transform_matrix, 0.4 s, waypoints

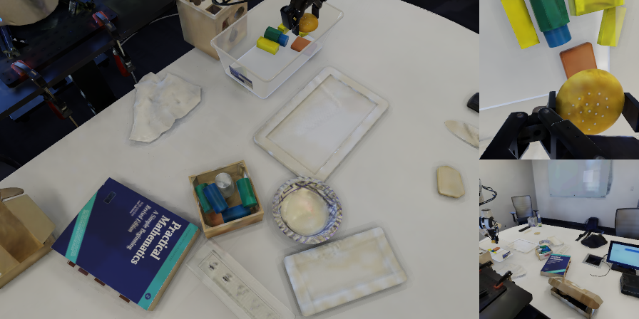R 486 489 107, 6 21 -98, 16 96 22, 69. Camera 825 -151 684, -30 33 -89, 74 67 0
matrix: -0.985 0.158 0.065 0.486 0.168 0.964 0.208 0.489 -0.030 0.216 -0.976 0.107; gripper: 0.069

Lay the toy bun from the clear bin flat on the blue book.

matrix: -0.986 0.162 0.028 0.467 0.165 0.964 0.209 0.472 0.007 0.211 -0.978 0.150; gripper: 0.029
